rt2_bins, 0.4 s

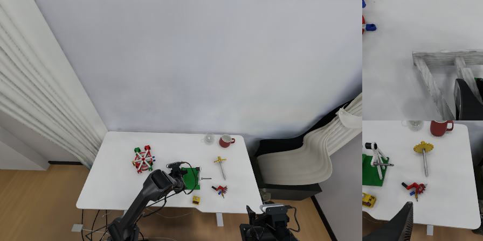R 93 -302 346, 75 5 -66, 9 -100 2, 100. L 381 82 78, 73 12 -67, 23 -97 8, 11. Camera -63 62 1103, 66 -1 -75, 1 -100 2

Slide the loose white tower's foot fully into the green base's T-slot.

0 128 128 128 128 128 128 0 124 118 144 80 145 148 255
